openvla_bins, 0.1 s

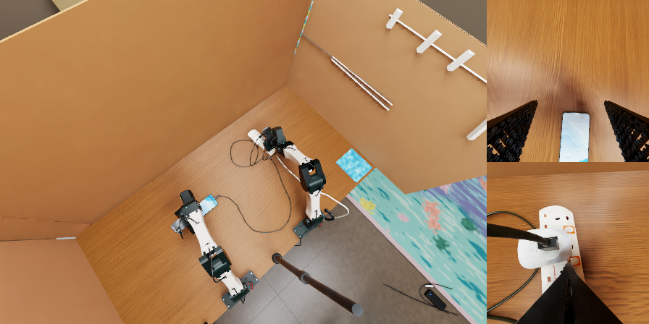R 138 -132 1370, -40 -22 89, 79 -57 21, 0. L -298 321 1140, -42 56 72, -69 -71 15, 96. Camera 1299, 1 -31 -95

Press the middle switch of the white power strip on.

127 126 127 130 127 128 0 128 128 128 128 128 128 255
